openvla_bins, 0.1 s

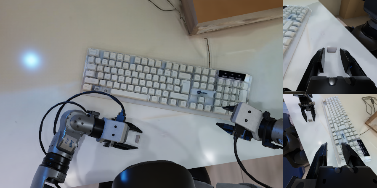R 199 56 855, -69 -18 70, 39 -91 15, 36. L -14 118 929, 86 29 43, -24 95 -18, 37. Camera 945, 0 -16 -99

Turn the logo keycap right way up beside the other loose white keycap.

128 128 128 128 128 128 117 128 128 128 128 128 128 109
